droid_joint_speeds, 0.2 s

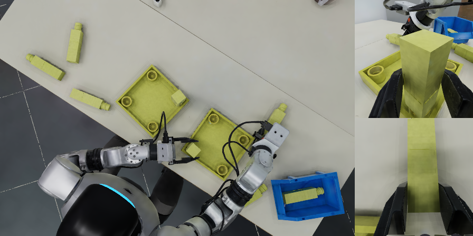R joints -39 -29 -8 16 16 69 10, 388 -251 24, 62 1 -78, 1 -100 0, 31. L joints -2 14 -45 -19 -4 12 -5, 221 -90 82, 59 -80 -10, -80 -59 1, 42. Camera 228 -22 1043, 4 3 -100, 55 -83 0

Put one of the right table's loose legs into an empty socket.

[-0.01, -0.20, 0.36, -0.29, -0.04, 0.18, 0.14, 1.00, 0.00, 0.00, 0.01, -0.02, -0.01, 0.00, -0.01, 1.00]
